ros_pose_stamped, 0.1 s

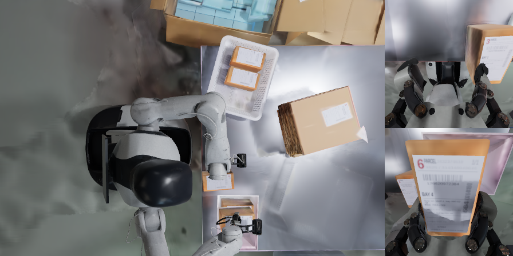R 405 -302 302, 25 1 -97, 1 -100 0, 91. L 348 -14 198, 20 -1 -98, 2 -100 1, 98. Camera 185 220 2000, 0 -3 -100, 100 -1 0
right_pose: {position: {x: 0.4051, y: -0.3016, z: 0.3022}, orientation: {x: -0.992, y: -0.005, z: -0.127, w: 0.002}}
right_gripper: {position: 0.0908}
left_pose: {position: {x: 0.3478, y: -0.0138, z: 0.1984}, orientation: {x: 0.995, y: 0.010, z: 0.099, w: 0.004}}
left_gripper: {position: 0.0979}

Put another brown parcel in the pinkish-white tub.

right_pose: {position: {x: 0.4136, y: -0.3378, z: 0.3040}, orientation: {x: -0.991, y: 0.000, z: -0.133, w: 0.001}}
right_gripper: {position: 0.0505}
left_pose: {position: {x: 0.3428, y: -0.0489, z: 0.1994}, orientation: {x: 0.994, y: 0.014, z: 0.108, w: -0.002}}
left_gripper: {position: 0.0975}
